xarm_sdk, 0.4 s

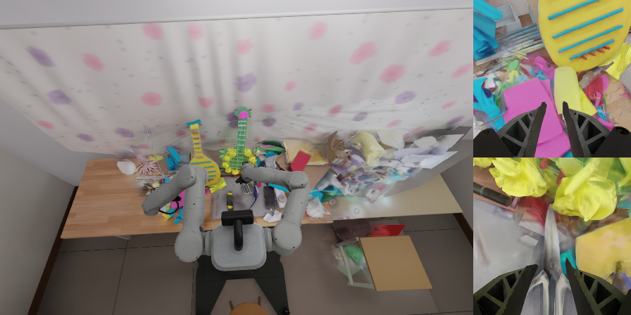R 459 -68 28, 20 8 -98, 32 -95 -1, 36. L 360 372 160, 57 -24 -79, -38 -92 1, 24. Camera -110 0 1374, 49 -1 -87, -5 -100 -2
right.set_servo_cartesian([458.6, -67.8, 27.8, -179.5, -12.1, 18.7])
right.set_gripper_position(376)
left.set_servo_cartesian([360.2, 372.0, 159.7, 179.5, -37.9, -22.1])
left.set_gripper_position(243)

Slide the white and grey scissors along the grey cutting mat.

right.set_servo_cartesian([458.6, -68.3, 17.9, -179.6, -11.8, 18.7])
right.set_gripper_position(371)
left.set_servo_cartesian([360.2, 372.1, 159.6, 179.5, -37.9, -22.2])
left.set_gripper_position(245)
